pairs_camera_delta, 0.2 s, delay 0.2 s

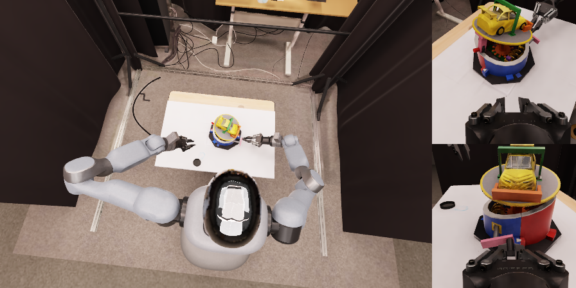R 191 -32 1432, -89 -7 45, 23 -92 31, 13. L -135 -5 1305, 56 -2 82, 44 85 -28, 24. Camera 1400, 1 -31 -95

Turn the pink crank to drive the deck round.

R: position x=+0 y=+0 z=+2 rotation rx=+0.0 ry=+0.1 rz=-0.2 grip=-2 | L: grip=+1
